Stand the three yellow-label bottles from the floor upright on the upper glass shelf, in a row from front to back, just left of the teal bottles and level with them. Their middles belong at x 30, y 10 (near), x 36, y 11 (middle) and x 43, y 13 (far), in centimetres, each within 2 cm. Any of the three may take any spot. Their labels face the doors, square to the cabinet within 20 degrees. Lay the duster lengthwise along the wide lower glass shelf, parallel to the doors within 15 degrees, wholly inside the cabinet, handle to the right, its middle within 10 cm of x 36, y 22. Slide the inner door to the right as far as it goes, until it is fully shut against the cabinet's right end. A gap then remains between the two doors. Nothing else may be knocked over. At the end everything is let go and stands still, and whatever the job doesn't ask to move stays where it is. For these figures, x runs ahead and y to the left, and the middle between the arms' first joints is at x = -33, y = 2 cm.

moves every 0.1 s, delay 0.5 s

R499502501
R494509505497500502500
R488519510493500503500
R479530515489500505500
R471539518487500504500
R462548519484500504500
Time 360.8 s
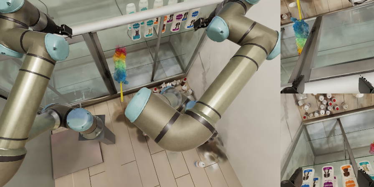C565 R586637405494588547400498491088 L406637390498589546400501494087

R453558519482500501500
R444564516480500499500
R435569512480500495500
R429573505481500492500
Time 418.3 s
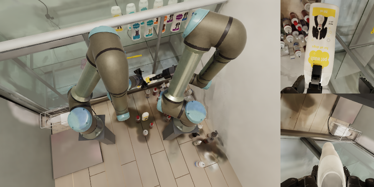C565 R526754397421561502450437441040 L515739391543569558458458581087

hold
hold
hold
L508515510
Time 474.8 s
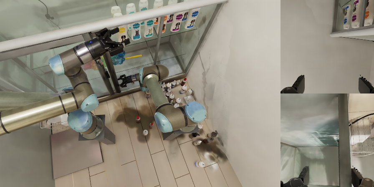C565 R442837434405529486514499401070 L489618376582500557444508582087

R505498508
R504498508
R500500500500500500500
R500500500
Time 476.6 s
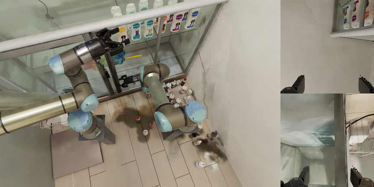C565 R445836433405529487514499401069 L489618376582500557444508582087

R511502498505499490500
R515502498508499487500
R515500499508499487500
R514502497509500488500
R514502496509500488500
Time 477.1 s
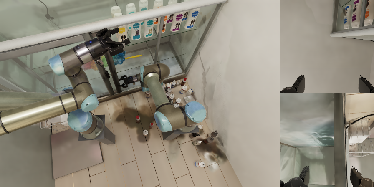C565 R445837432406530487514499401069 L489618376582500557444508582087

R511503494509500488471
R511503493509500488471
R508503491510500489472
R507504491510501489488
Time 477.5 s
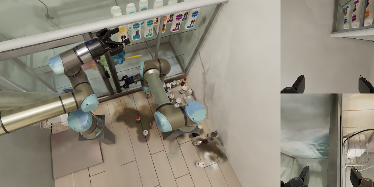C565 R450839430411545489515506401069 L489618376582500557444508582087

R504505490510501489500
R503505490510501489500
R501505489510501490500
R500505490510502490500
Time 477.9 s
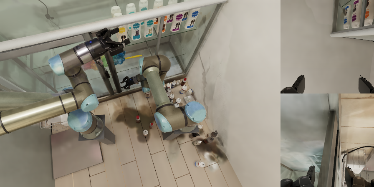C565 R454840427419558494517514402046 L489618376582500557444508582087

R497505490510502490500
R496505491510502491500
R493505491511502491500
R493506492511502491500
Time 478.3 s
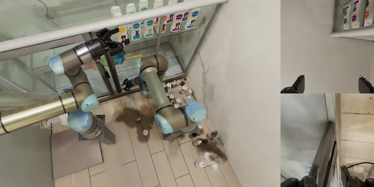C565 R456843422429570504519525405040 L489618376582500557444508582087

R492508489510502491500
R492507491510502492500
R490506492511503493500
R489506493511503493500
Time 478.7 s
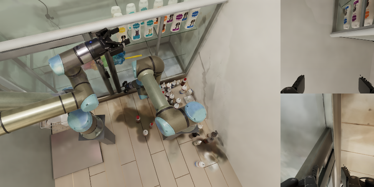C565 R455845419437576514520533408040 L489618376582500557444508582087

R489506493511504493500
R488505494511504493500
R487504495511504493500
R487504496511503493500
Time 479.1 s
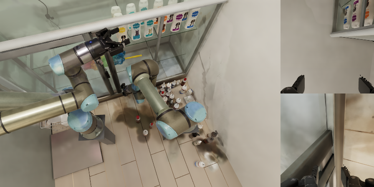C565 R452848415447580527522545413040 L489618376582500557444508582087

R487504497511504494500
R487503498511504495500
R491502499507503497500
R492501499506502497500
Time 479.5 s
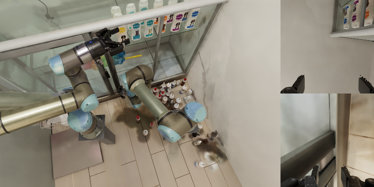C565 R448850413454580539522553418040 L489618376582500557444508582087

R492501500506503497500
R490501499507503497500
R492500501507503497500
R492500501506502498500
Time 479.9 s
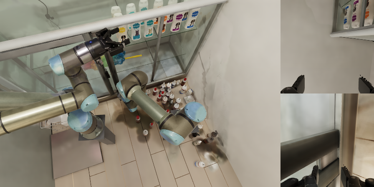C565 R444851412462577552523562425040 L489618376582500557444508582087

R492499501506503498500
R493500501505502498500
R494497504507503497500
R495494509509504497500
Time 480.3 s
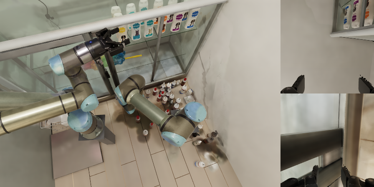C565 R441851411466573559523567430040 L489618376582500557444508582087

R495491511508504498500
R496491512504502499500
R498495507
R499496505
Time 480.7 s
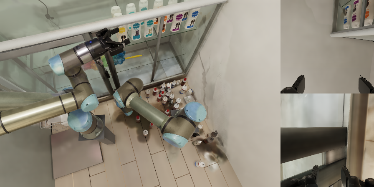C565 R438851412470570565523572434040 L489618376582500557444508582087

R499497503
R499497503
R499497503
R499497503
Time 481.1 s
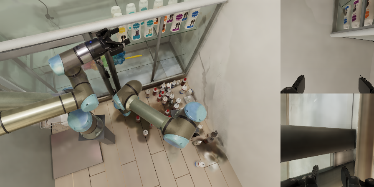C565 R436849415474565571523576439040 L489618376582500557444508582087

R499497502
R499498501
hold
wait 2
R502500500
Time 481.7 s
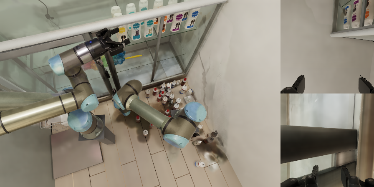C565 R436848415474565571523576439040 L489618376582500557444508582087

R506501501
R507501501
R505501501
R502501500
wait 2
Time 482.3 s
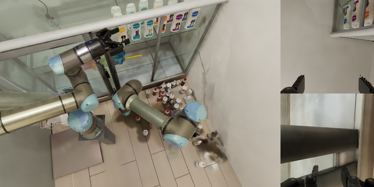C565 R437848416474565571522576439040 L489618376582500557444508582087

hold
R500500502
R499499505
R499498507
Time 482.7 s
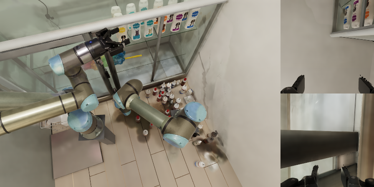C565 R438848416474565571522576439040 L489618376582500557444508582087

R498497507
R497496506
R497496505
R498495504
R499495503
R499495502
R499495502
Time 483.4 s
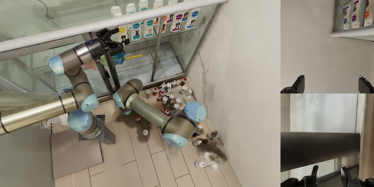C565 R438848418474565571523576439040 L489618376582500557444508582087

R499494502
R501494503
R502495503
R503496503
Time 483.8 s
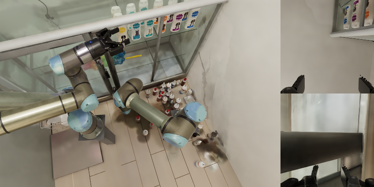C565 R437847419474565571523576439040 L489618376582500557444508582087

R503497503
R503497503
R505498504
R506498504
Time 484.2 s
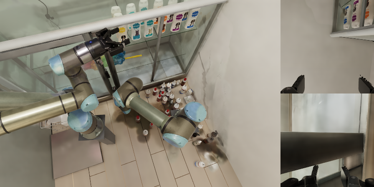C565 R438846419474565571523576439040 L489618376582500557444508582087

R509497505
R511497506
R514496507
R515497507
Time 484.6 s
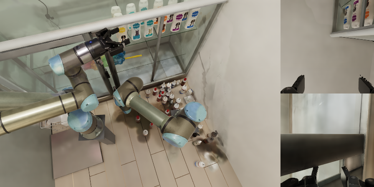C565 R439845420474565571523576439040 L489618376582500557444508582087

R515496507
R515496507
R515496507
R516496507
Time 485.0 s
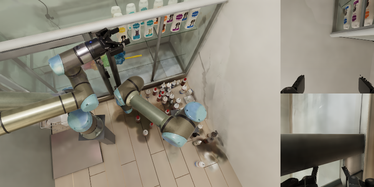C565 R442845421474565571523576439040 L489618376582500557444508582087

R515496507
R514496507
R515497507
R515497507
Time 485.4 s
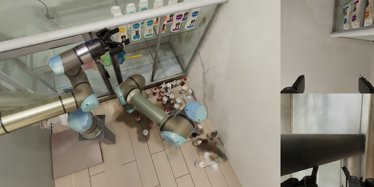C565 R448844423474565571523576439040 L489618376582500557444508582087

R516496507
R515496507
R516496507
R516496507
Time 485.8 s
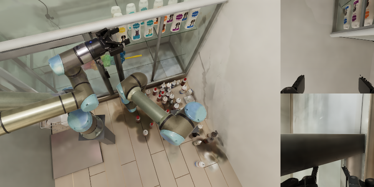C565 R453844424474565571523576439040 L489618376582500557444508582087

R515496507
R514497507
R515497507
R516496507
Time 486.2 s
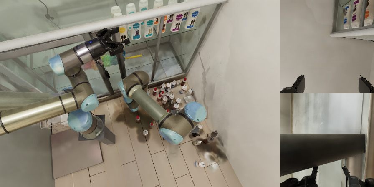C565 R459843426474565571523576439040 L489618376582500557444508582087

R517496508
R515496507
R515497507
R515496507
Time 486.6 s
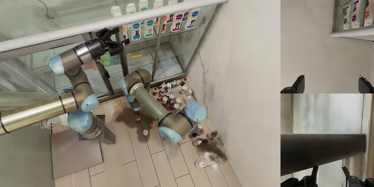C565 R464842428474565571523576439040 L489618376582500557444508582087

R516496507
R515496507
R515497507
R515497507
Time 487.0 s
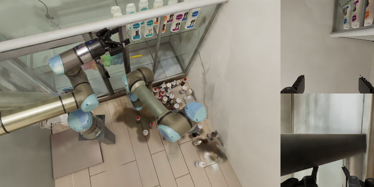C565 R470842430474565571523576439040 L489618376582500557444508582087

R516496507
R517496507
R516496507
R515497507
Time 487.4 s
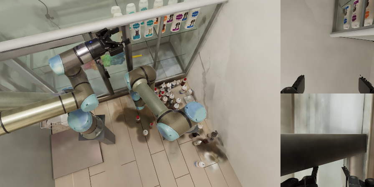C565 R476841432474565571523576439040 L489618376582500557444508582087

R516497507
R515497507
R516496507
R516497507
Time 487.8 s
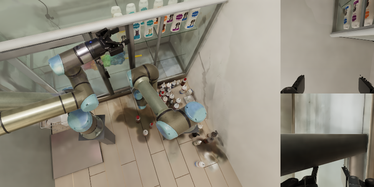C565 R482840434474565571523576439040 L489618376582500557444508582087

R516496507
R516497507
R515496507
R516497507
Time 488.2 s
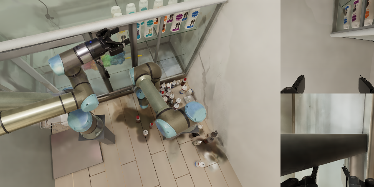C565 R487840436474565571523576439040 L489618376582500557444508582087

R515496507
R514497506
R510497505
R509497505
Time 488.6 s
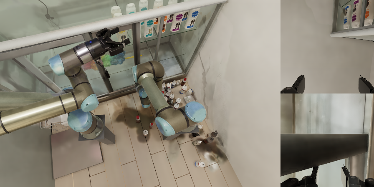C565 R492839437474565571523576439040 L489618376582500557444508582087

R509497505
R510497505
R509497505
R508497504
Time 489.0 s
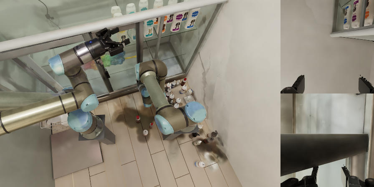C565 R497839439474565571523576439040 L489618376582500557444508582087

R506498504
R505497503
R504497503
R505496504
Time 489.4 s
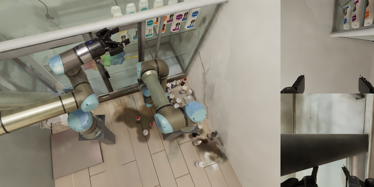C565 R501838440474565571523576439040 L489618376582500557444508582087

R505497504
R505497503
R504496503
R505495504
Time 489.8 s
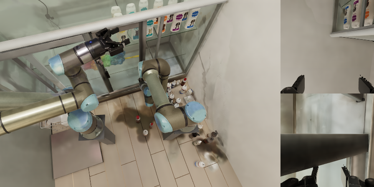C565 R503838441474565571523576439040 L489618376582500557444508582087

R507493504
R507492504
R506491504
R502495503
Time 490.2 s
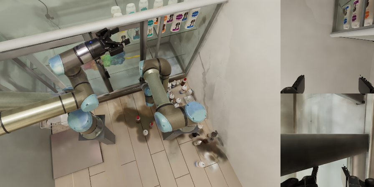C565 R504838441474565571523576439040 L489618376582500557444508582087

R501497503
R501498502
R501498502
R500498502
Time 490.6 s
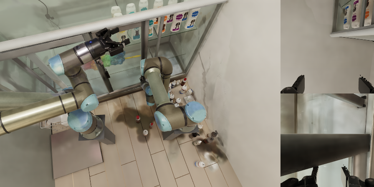C565 R506836442474565571523576439040 L489618376582500557444508582087

R500499502
R500499502
R500499502
R500499502
R500499502
R500499502
R500499502
R500499502
R501499502
R502498503
R503498503501500500500
R505498504
R507498504
R509497505
R511497506
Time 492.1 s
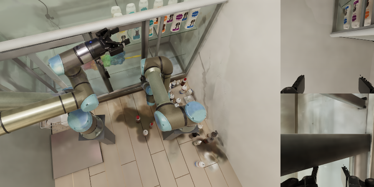C565 R507835442474565571523576439040 L489618376582500557444508582087

R512497506501500499500
R515497507
R516496507
R516496507501501499500
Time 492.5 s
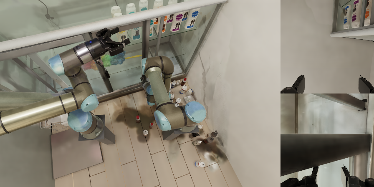C565 R509835443474565571523576439039 L489618376582500557444508582087

R516496507
R516496507
R517496507501500499500
R516496507
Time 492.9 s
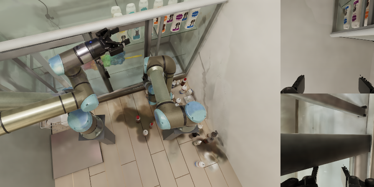C565 R514835445474565571523576439040 L489618376582500557444508582087

R515496507
R516496507
R516496507501500499500
R516497507
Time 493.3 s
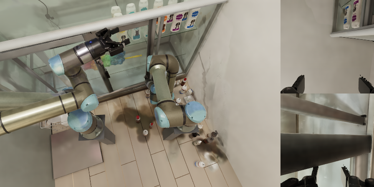C565 R519834446476565572524576439040 L489618376582500557444508582087

R516497507
R516496507
R516496507501500499500
R517496507
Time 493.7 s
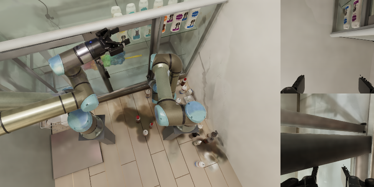C565 R525833448476565572525576440040 L489618376582500557444508582087

R516497507
R516497507501500499500
R516497507
R516496507
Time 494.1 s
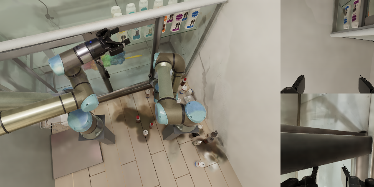C565 R530833450476565572525576440040 L489618376582500557444508582087

R516496507
R516496507501500499500
R516497507
R516496507
